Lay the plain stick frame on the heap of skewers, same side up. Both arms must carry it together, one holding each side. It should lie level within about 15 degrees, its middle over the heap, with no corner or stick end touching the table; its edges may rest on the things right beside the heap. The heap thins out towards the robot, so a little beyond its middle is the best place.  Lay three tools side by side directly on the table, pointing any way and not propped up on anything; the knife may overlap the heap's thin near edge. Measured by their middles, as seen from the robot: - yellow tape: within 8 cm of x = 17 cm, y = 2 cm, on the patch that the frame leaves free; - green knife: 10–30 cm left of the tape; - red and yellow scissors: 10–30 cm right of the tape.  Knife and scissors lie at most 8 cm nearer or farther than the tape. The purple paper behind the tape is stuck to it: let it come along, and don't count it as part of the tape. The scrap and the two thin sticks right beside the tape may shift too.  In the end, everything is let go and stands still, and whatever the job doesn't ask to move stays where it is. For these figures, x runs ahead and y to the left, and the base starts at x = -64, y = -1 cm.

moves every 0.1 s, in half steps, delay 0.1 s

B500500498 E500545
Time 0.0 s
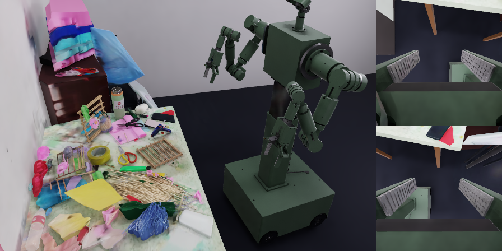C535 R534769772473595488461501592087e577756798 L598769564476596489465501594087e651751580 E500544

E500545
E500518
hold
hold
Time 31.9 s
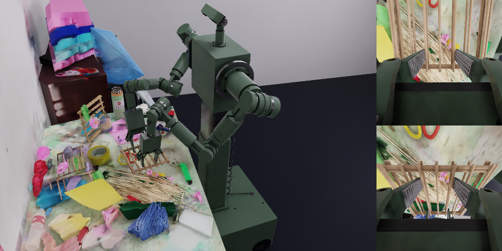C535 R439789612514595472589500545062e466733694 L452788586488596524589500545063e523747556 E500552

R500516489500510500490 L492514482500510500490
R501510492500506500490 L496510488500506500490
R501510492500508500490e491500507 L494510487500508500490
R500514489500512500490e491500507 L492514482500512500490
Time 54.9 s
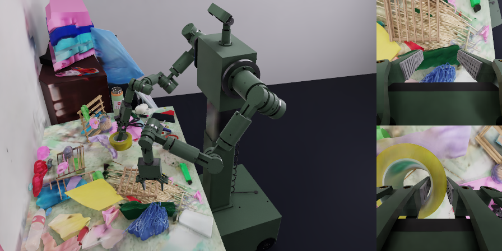C535 R402799655470595489464500593031e460740728 L463788541501596527600500495074e529734524 E500552

B481501500
B481501500
B481501500
B481501500
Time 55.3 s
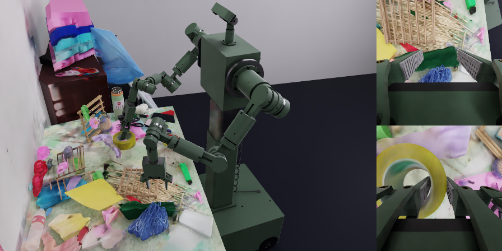C535 R406799657470595489464500593031e465740730 L467788543501596527600500495074e534734526 E500552

B486501500
B491501500
hold
hold
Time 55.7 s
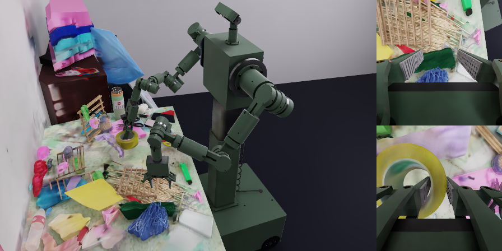C535 R409799658470595489464500593031e469740731 L471788544501596527600500495074e537734527 E500552

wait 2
R523506496e507508503
R583524484505494504490e528526504
R657542473507488505490e554542505
R718546466504482501490e572552508
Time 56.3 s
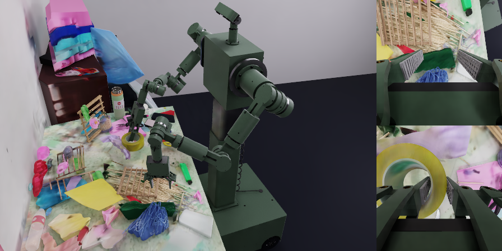C535 R422802656468594490462497592031e473744732 L471788544501596527600500495074e538734527 E500552

R742536470498482499490e578550510
R718522481493484495490e569540511
R639510492494490493490e544524508
R556502499e518508503
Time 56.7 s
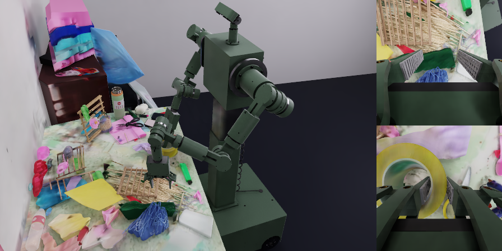C535 R468809651471594485451499587031e487753734 L471788544501596527600500495074e538734527 E500552

R510500502
hold
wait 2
R501510498
R501522498
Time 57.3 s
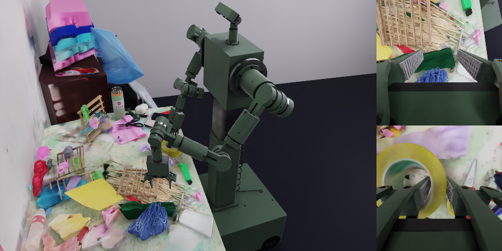C535 R472809651472595484450500587031e489754734 L471788544501596527600500495074e538734527 E500552

R500526500
R500528500
R499524502
R501522503
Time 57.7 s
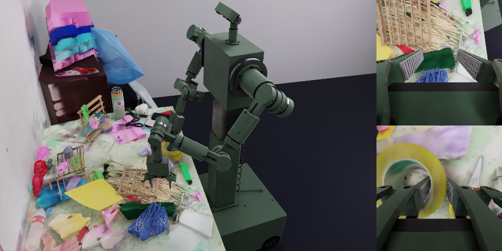C535 R472815650472595484450500587031e489754736 L471788544501596527600500495074e538734527 E500552

R502518501
R500514500
R500510500
R500508500
